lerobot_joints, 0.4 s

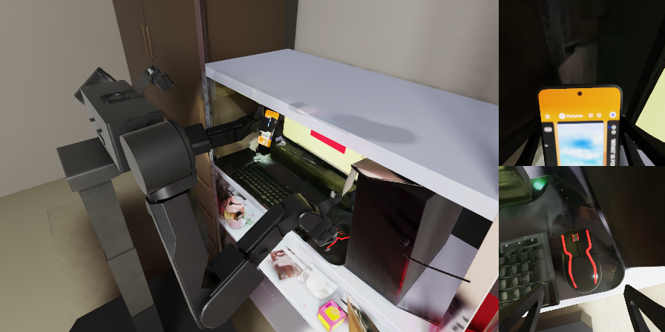R joints -3 18 -2 -110 -15 -17 73, 416 -329 96, 64 -12 -76, -23 -97 -3, 81. L joints 37 -12 -23 65 18 28 -20, 681 259 164, 95 23 -20, 22 -97 -3, 79. Camera -132 -692 751, 49 67 -56, 81 -59 0
{"right_j1.pos": -3.2, "right_j2.pos": 18.3, "right_j3.pos": -2.4, "right_j4.pos": -110.2, "right_j5.pos": -14.6, "right_j6.pos": -16.7, "right_j7.pos": 73.1, "right_grip.pos": 81, "left_j1.pos": 37.1, "left_j2.pos": -12.0, "left_j3.pos": -23.2, "left_j4.pos": 64.8, "left_j5.pos": 17.6, "left_j6.pos": 27.6, "left_j7.pos": -19.9, "left_grip.pos": 79}

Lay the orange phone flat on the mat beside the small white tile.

{"right_j1.pos": -3.2, "right_j2.pos": 18.3, "right_j3.pos": -2.4, "right_j4.pos": -110.2, "right_j5.pos": -14.6, "right_j6.pos": -16.7, "right_j7.pos": 73.1, "right_grip.pos": 83, "left_j1.pos": 34.1, "left_j2.pos": -14.7, "left_j3.pos": -23.8, "left_j4.pos": 75.0, "left_j5.pos": 16.6, "left_j6.pos": 31.0, "left_j7.pos": -38.1, "left_grip.pos": 58}
